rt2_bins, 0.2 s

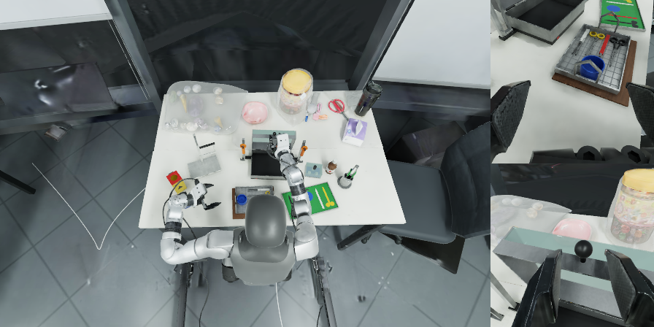R 487 -51 205, 95 27 -18, 27 -96 0, 37. L 234 201 115, 41 -81 -42, -89 -46 0, 84. Camera -173 44 1160, 47 3 -88, 5 -100 -1

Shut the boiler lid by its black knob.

0 132 129 127 128 128 128 148 128 128 128 128 128 128 1
